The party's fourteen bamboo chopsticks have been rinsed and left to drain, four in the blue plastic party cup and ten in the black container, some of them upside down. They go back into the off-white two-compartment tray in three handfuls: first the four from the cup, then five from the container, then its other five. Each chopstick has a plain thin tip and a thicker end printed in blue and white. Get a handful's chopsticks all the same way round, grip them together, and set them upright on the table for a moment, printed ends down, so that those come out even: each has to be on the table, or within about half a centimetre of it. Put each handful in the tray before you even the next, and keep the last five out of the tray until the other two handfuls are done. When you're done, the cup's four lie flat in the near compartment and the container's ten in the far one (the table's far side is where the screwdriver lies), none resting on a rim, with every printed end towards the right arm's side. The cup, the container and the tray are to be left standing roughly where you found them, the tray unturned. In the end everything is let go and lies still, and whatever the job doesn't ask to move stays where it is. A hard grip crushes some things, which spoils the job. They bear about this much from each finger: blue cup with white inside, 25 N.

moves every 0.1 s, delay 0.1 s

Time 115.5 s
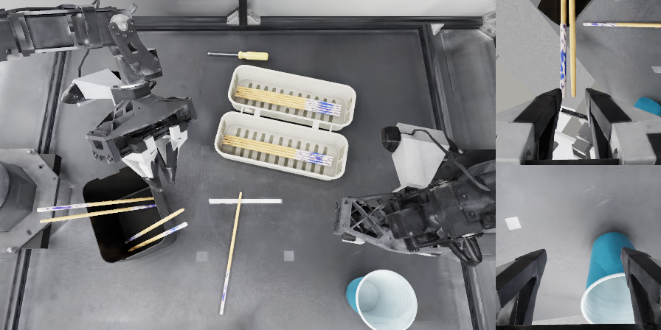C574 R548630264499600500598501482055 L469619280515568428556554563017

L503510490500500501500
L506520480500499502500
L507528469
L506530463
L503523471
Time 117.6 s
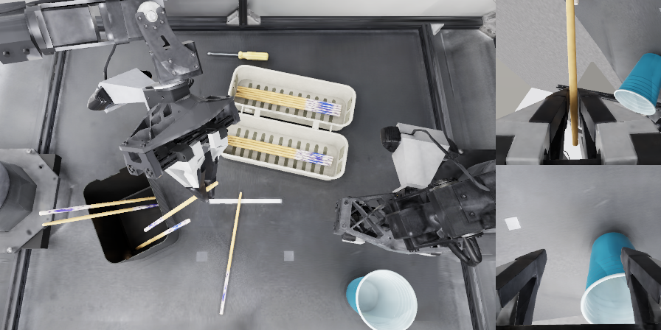C574 R548630264499600500598501482055 L489602273521568430556551566004

L534440503504511489497
L522459501507521478497
L512475498510531468497
L505497495512540461497
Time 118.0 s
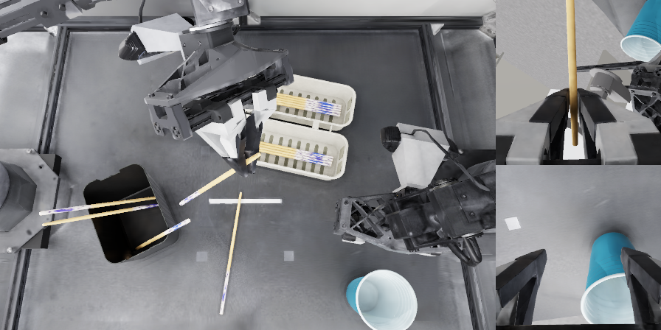C574 R548630264499600500598501482055 L500585276521568430574535557004

L501511494512544460497
L500525495512546460497
L498534495512547462497
L497542496510548462497
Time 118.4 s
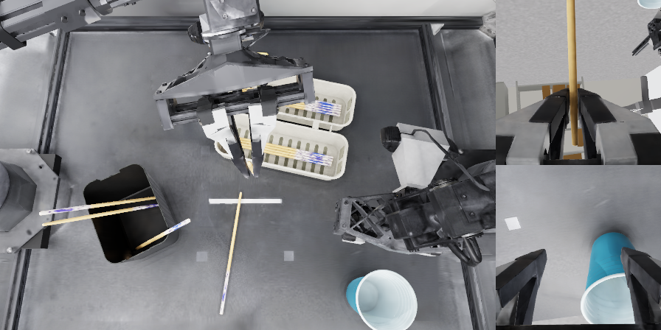C574 R548630264499600500598501482055 L501590276517569430598483507004

L496546496509549463497
L495549496508550463497
L495551496507551463497
L494551495506551463497
